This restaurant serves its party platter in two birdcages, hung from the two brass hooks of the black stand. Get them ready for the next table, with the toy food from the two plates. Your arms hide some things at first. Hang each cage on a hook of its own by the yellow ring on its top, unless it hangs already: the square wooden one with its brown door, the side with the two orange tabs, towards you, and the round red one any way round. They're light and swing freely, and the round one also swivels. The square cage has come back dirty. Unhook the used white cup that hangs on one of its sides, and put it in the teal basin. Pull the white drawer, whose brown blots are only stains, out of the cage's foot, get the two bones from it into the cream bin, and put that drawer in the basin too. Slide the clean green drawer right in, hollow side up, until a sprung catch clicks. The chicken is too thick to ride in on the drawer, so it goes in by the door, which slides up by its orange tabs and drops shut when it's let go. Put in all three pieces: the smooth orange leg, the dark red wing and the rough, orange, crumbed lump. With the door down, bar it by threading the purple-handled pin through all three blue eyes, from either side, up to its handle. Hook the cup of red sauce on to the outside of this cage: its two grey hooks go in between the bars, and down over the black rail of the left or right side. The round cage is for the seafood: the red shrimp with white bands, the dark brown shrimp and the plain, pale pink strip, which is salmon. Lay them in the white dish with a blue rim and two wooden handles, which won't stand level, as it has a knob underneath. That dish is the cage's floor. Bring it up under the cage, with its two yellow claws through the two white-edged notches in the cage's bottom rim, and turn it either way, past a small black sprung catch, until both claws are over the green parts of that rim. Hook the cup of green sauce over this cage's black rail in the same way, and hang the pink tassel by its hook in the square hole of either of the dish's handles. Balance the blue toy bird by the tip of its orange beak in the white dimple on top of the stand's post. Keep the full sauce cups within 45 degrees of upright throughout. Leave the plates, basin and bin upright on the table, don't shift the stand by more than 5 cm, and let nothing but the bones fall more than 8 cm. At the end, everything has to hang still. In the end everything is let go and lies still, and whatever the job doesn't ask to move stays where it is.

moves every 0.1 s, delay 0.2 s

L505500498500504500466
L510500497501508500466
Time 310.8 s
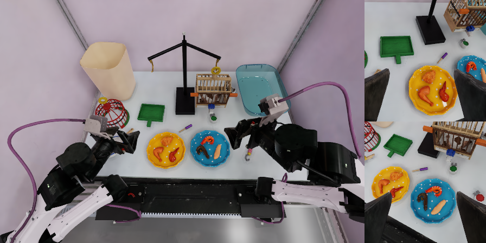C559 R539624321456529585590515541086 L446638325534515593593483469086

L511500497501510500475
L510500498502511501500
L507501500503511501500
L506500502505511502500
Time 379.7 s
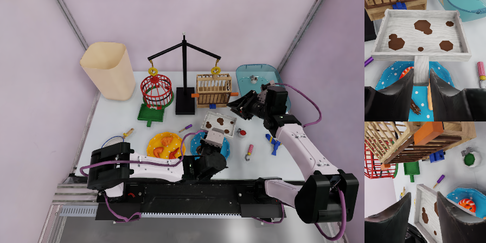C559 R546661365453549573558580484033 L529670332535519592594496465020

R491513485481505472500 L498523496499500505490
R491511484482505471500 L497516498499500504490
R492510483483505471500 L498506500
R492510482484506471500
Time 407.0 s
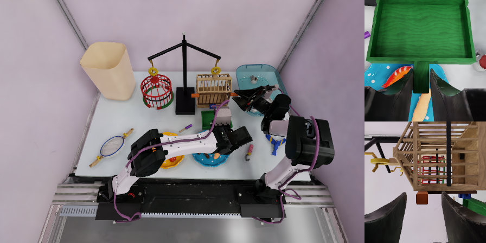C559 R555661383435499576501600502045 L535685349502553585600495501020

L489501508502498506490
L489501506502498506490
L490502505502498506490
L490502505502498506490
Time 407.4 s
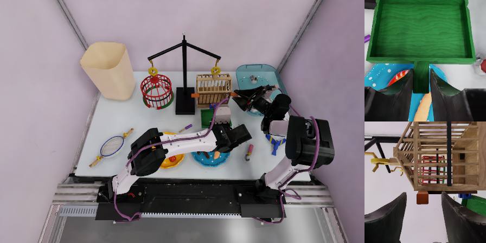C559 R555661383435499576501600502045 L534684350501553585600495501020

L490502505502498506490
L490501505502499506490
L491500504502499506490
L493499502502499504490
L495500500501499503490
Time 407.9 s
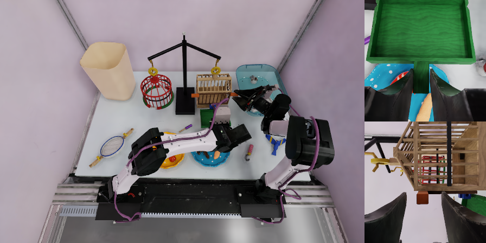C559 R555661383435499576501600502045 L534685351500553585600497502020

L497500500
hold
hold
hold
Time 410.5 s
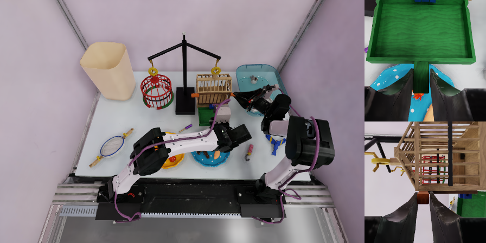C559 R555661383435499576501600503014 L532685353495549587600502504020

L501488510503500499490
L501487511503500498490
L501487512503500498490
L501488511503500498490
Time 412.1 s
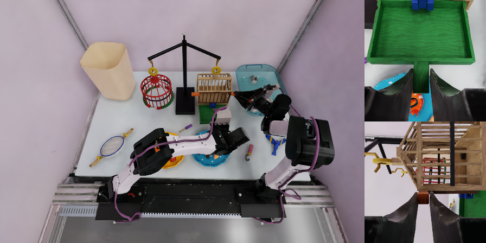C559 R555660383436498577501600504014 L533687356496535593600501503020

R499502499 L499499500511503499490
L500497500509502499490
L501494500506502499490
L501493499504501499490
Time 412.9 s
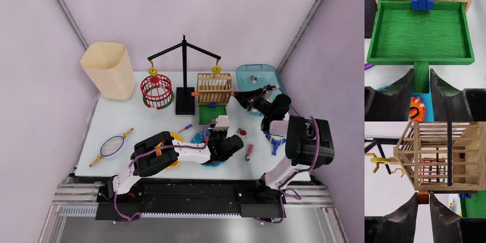C559 R555661383436498577501600503014 L532690357499521598600501501020

L498500508505500499490
L497500509505501499490
L497500511505501499490
R498500499 L497499510505501499490
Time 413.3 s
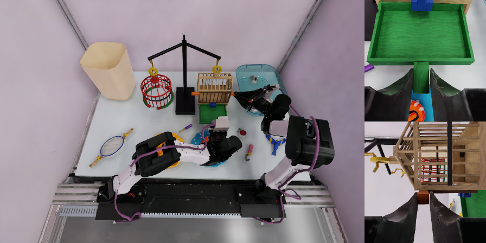C559 R555661384436498577501600503014 L532690358500517599600501500020

R498500499 L497499511504500499490
R498500499 L496498511503500499490
R498500498 L496498510
R498501498 L496498509
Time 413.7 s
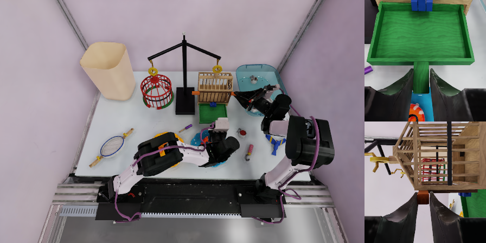C559 R556661384436498577501600503014 L533691359500513599600501500020

R498502498 L496498508
R498502498 L496498508
R498502498 L496499508
R498502498 L496499507
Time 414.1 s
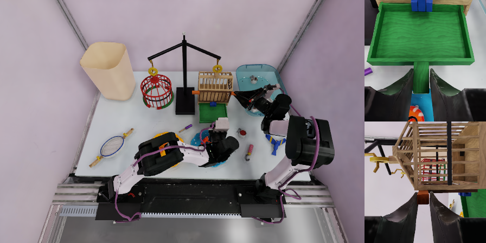C559 R556661384436498577502600504014 L533691359500512599600501500020

R498501498 L496499506
R498501498 L497499504
R498501498 L497499503
R498500498 L497499501
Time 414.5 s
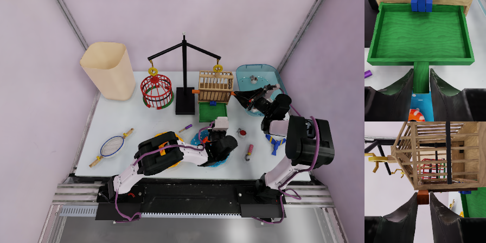C559 R556661384436498577501600503014 L532691360501512599600501498020

R498500499 L498499501
L498499500
L498498500
L499498500
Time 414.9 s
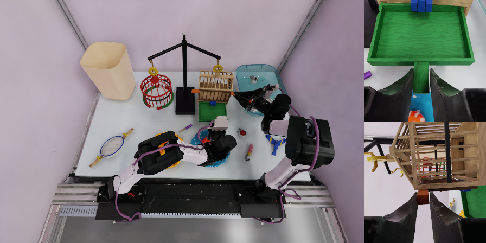C559 R555661383435499576501600503014 L532691361501512599600501499020

L499498500
L499498500
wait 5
R503499502 L502499498
R506499504501504499490 L504500496
R507499505502505499490 L504500495
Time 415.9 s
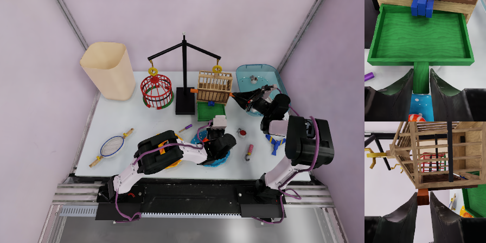C559 R553661382432499574500600501015 L531691362499511599600500501020

R508498507502506499490 L505500496
R509497507502507499490 L505500496500503501490
R509497508503507499490 L505500496500503501490
R507497507503506499490 L505500496500503501490
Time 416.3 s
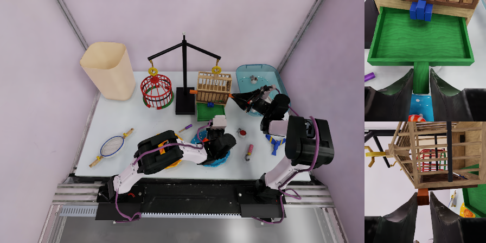C559 R553662381431500572500600500014 L530691362498511599600500502020

R506496506503505499490 L504501496
R505496506503504499490 L504501496
R504496505502504499490 L503501497
R504497504502503499490 L502502498
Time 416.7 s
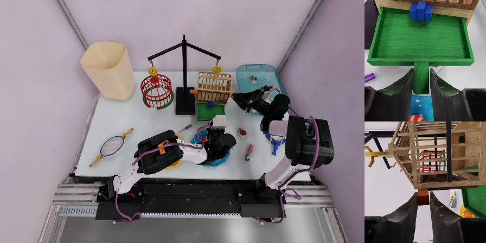C559 R553662381432500573500600500014 L530690362498511599600500502020

R503498503 L502502498
R502498502 L501502498
R502499502 L501503498
R501499502 L500503498
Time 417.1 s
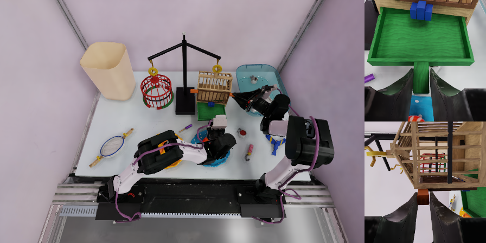C559 R554661382433499575501600502014 L531690362499511599600500501020

R501499501 L500503498
R501499501 L500502498
R501499501 L500502499
R501499501 L500502499
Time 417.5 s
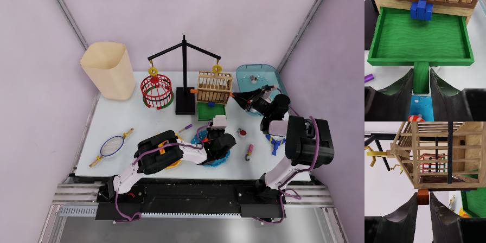C559 R554661382433499575501600502014 L531690362500511599600500500020

R501499501 L499502499499501501507
R501499501 L498502499499502501500
R501499501 L496501500500504502500
L495500501500506502500
L495498503501507501500
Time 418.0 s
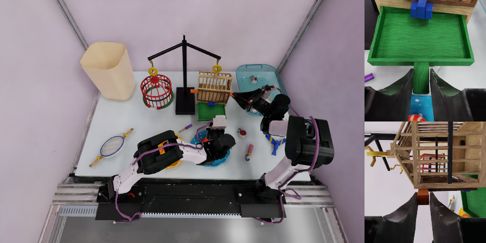C559 R554661382434499575501600503014 L530691362500511599600500500020

L494496505501508501500
L495495506501508500500
L496493507501508500500
L497492508502507499500
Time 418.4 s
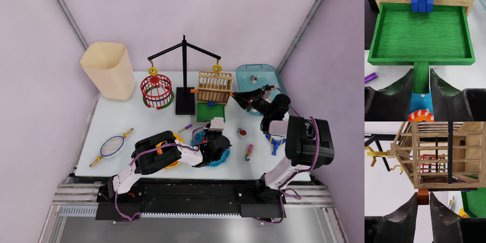C559 R554661383434499575502600503014 L529692360507511599600503492020

L497492508502505499500
L499492508502503498500
L500492508
L500492508
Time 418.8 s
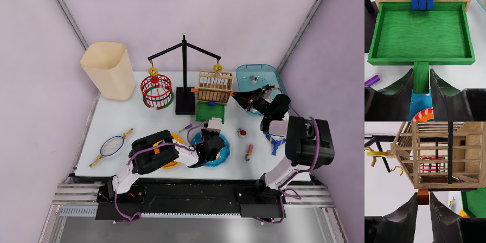C559 R554661383435499576502600503014 L527692360513511598599504486020

L500492508
L500492508
L500493508
R498501498 L500493509502500497500
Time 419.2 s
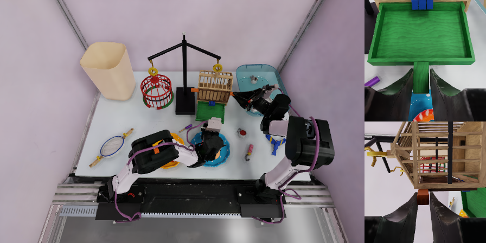C559 R554661383435499576502600503014 L527692361514511598599504485020

R498502497 L500494510503499497500
R497502497 L501495511504499497500
R497502497 L501497511504499497500
R498502498 L502499512504499498500
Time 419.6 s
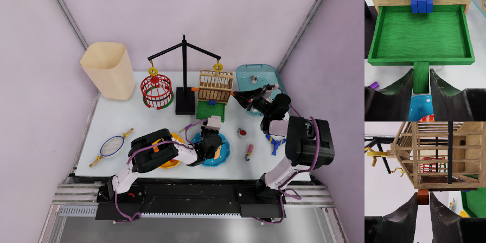C559 R555661383435499576502600503014 L528691363516510598599504483020

R498501498 L503503512503498498500
L504505514
L505506515
L504507516
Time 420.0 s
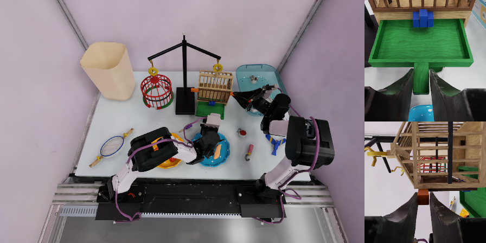C559 R554661383435499576501600502014 L527688365517507598598503483020

L504508516
L504510516
L504511516
L504512516
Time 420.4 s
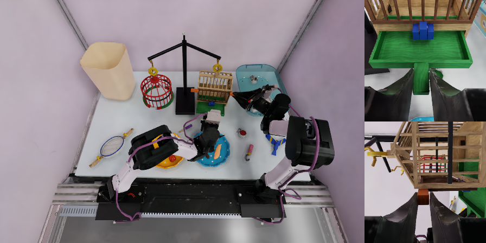C559 R554661383434499575501600502014 L528686370516505599599502484020

L504513515
L504514514497499501500
L504513514496499501500
L503513514496499501500
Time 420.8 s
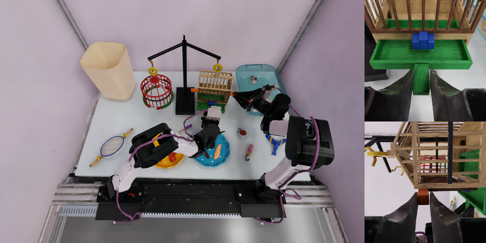C559 R554661383435499576501600502014 L529684373516504599599502484020

R499502499 L502512514495498501500
R498502498 L502511514494498501500
R498502498 L502511513495498500500
R498502498 L501511511495498500500
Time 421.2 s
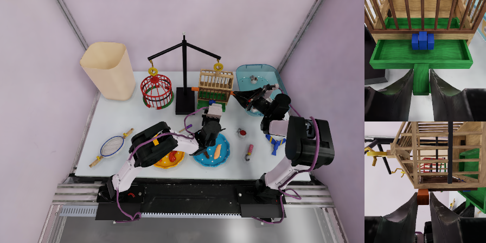C559 R555660384436498577501600503014 L530684376516506598599503483020

R498502498 L501510509496498500500
R499502498 L501509507496498499500
L501509505497498499500
L501508503498498499500
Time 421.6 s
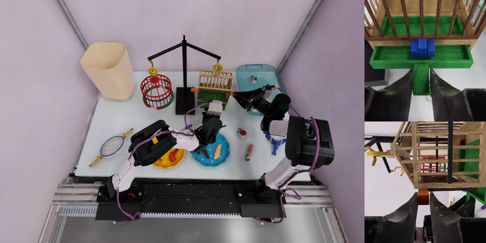C559 R554661383435499576501600502014 L530685378516509598599504483020

L501508503498498499500
R501500502 L501508502498498499500
R501500502 L501508502
R502499502 L501507501
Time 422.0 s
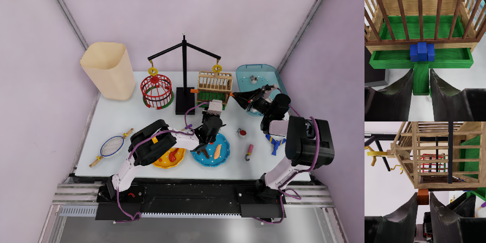C559 R554661383434499575501600502014 L530685379516510598599504484020

R501499502 L501507501
L500507500
L500507500
L499506499
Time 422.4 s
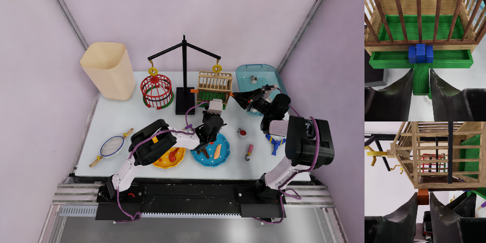C559 R554661383433499575501600502014 L530685379515511598599503484020

L499505499
L499504499
L499504499
L499504499
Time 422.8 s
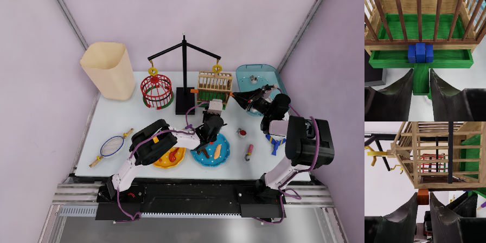C559 R554661383433499575501600502014 L530686379515511598599502485020

L499504499
L499504499
L499504499
L499504499
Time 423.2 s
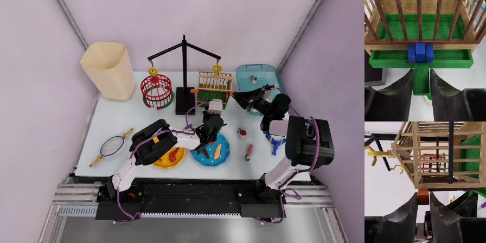C559 R554661383433499575501600502014 L530686379515511598599502485020

L499504499
L499503499
L499503499
L499503499499500501524
L499503499499500501524
L499502499500500501519
L500497499
L500494500
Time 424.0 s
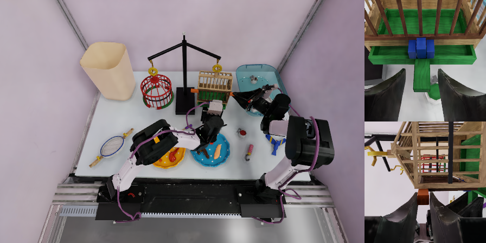C559 R554661383434499575501600503014 L530688379515512598599503485042

L501494500
L501494500
L501493500499500498513
L501494500497499498513
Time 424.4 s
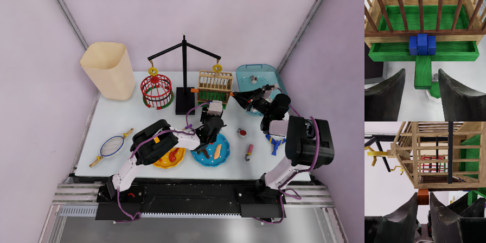C559 R554661383434499575501600503014 L530689379515513598599504485043

L501494500493498499509
L501493501491498499500
L503488505492498498500
L503483509495498497500
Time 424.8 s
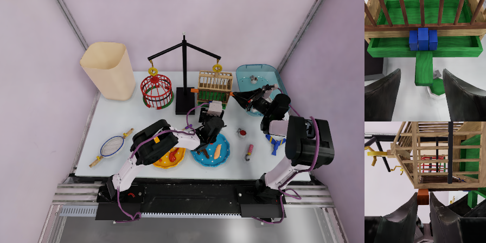C559 R554661383434499575501600503014 L529691379514517598599505485055

L503481513498499496500
L503480516499500496500
L504482516500500496500
L505484515500501496500
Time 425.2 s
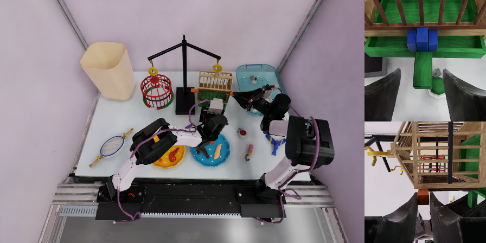C559 R554661383434499575501600503014 L530692380511522597599505487055

L506486512500501497500
L506490511
L506491513
L505491513500501497500
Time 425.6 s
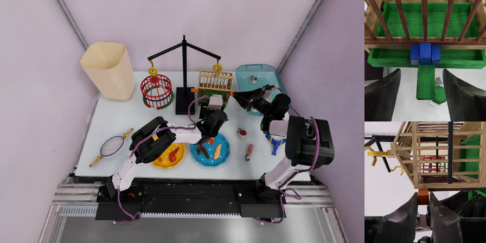C559 R554661383434499576501600503014 L530689383511522597599504488055

L505493513500501497500
R499502498 L504493513501500497500
R499502497 L504493512501500497500
R498502497 L503493512501500497500
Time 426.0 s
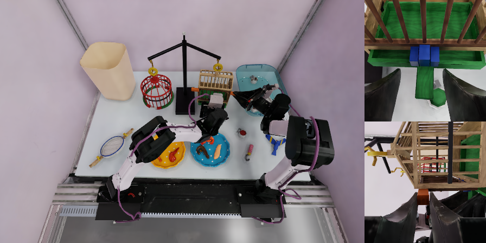C559 R555661383435498576502600503014 L530689384512523597599504487055

R498502497 L503493511501500497500
R498502497 L503493510501500497500
R498502498 L502493510501500497500
R498502498 L502493510501500497500
R498502498 L502493510501500497500
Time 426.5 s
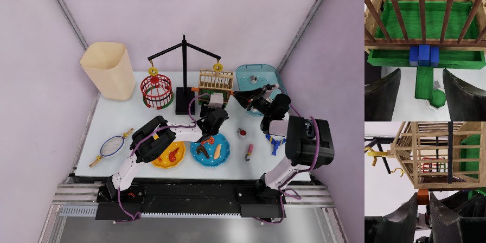C559 R555661384436498577502600504014 L531689385512523597599504487055

R498502497 L501492508501500497500
R498502497 L501493505
R498502498 L502495500
L502497498
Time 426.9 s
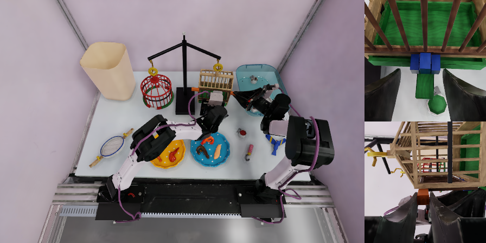C559 R555661383435499576501600503014 L531688387512523596599503487055

L502497497
L502497497
L502498498
L502497498
L502498498
L502498498
L501498498
L501498499
hold
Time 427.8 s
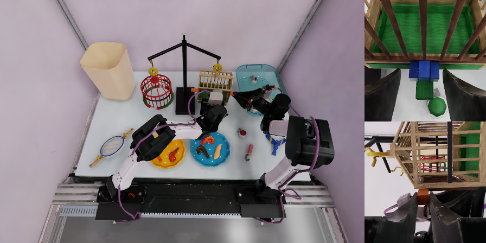C559 R554661383435499576501600502014 L531688388513523597599502486055

hold
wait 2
R501500500500501500516
R501499500500501500516
R500499500500501500515
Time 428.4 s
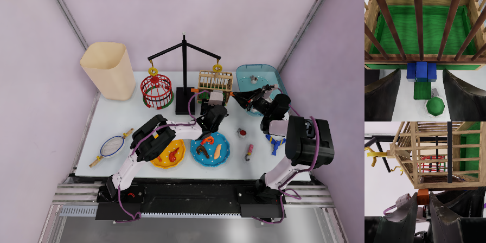C559 R554661383434499575501600502014 L531688387513522597599502486055

R501497500 L498501499
R501496501503501499500 L498502499
R502496501503501499500 L498502499
R501496501503501499500 L498502499
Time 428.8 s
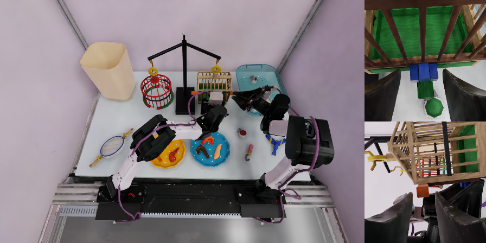C559 R554662383434500575500600500029 L532687388513521597599500486055

R501496501503501499500 L498502499
R501496501503501499500 L498502499
R501496500 L500501497
R500497500 L501500495
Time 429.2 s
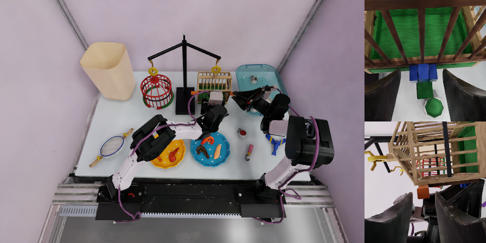C559 R554662383434500575500600500029 L532687388513521597599500487055

L501499493
L500497493
L500495491501499499500
L499494488
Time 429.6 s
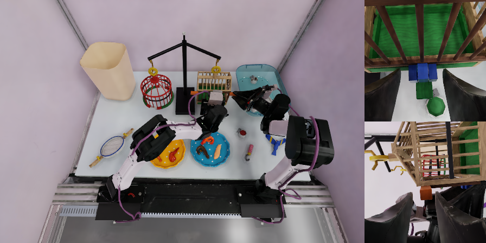C559 R554661383434499575501600501029 L531688387512522597599502487055

L498493482
L497492479501499498500
L497494471499500498500
L497498465497501499500
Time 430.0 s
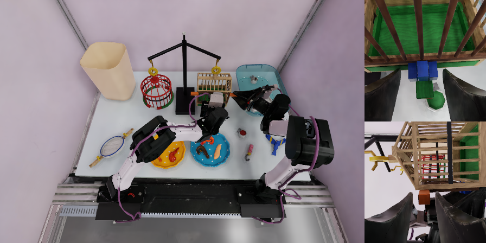C559 R554661383434499575501600502029 L531688384512523597599503488055

L490503459492502501500
L484507456488503503500
L483507465489503503500
L476508470486504504500
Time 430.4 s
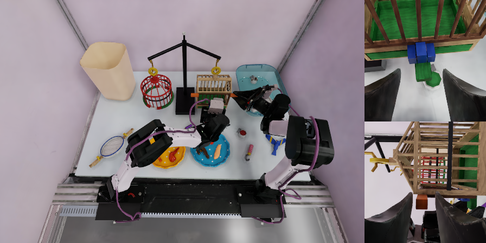C559 R554661383434499575501600502029 L530688374514526596599502486055

L471511471483505506500
L471514474483505506500
L468513473481506507513
L464514474479507507513
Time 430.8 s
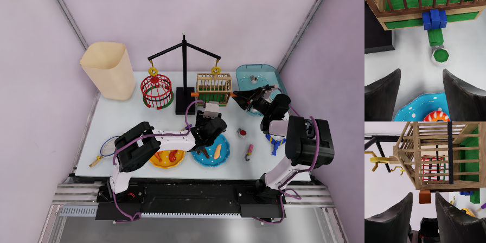C559 R554661383434499575501600502029 L523687365515537592598503483055

L466516478480506508510
L461516479479507509500
L460516477477508509500
L466518478480507509500
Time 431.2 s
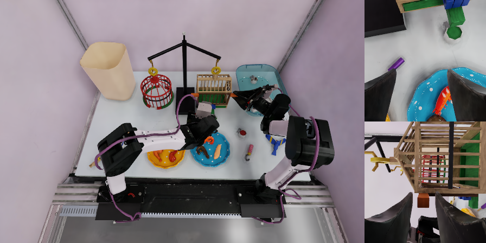C559 R554661383434499575501600502029 L515687359517551584597504478068

L463516477478507509500
L462516475477508510500
L468516478480508509500
L462514477479509509500
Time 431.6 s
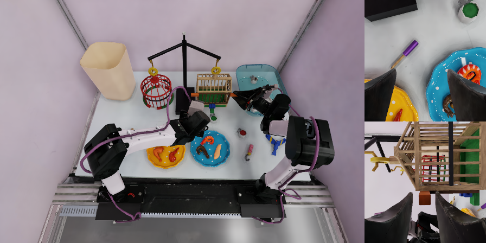C559 R554661383434499575501600502029 L505688355518565574596504473068

L459515474477510510500
L466515477481509509500
L462515476479510509500
L461516473477511509500
